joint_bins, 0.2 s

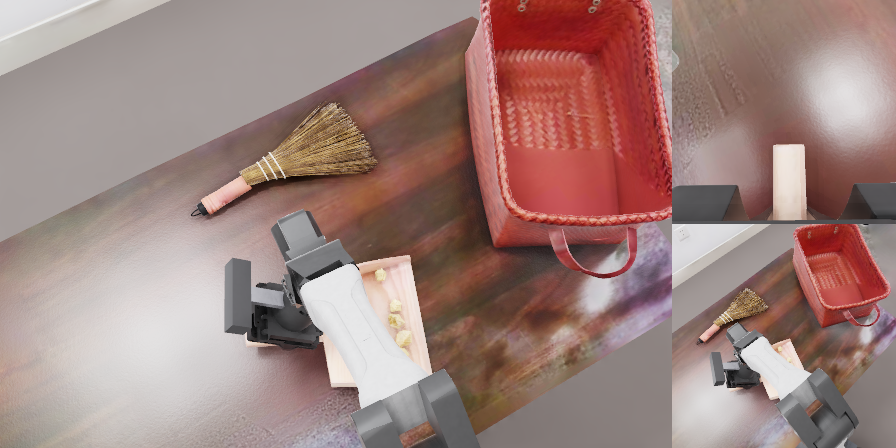R joints -21 107 72 -52 -33 -65, 326 -61 34, 24 50 -83, 73 -66 -19, 22. Camera 162 14 1005, 23 -24 -94, -72 -69 0

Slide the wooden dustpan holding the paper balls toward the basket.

128 129 129 128 129 126 174
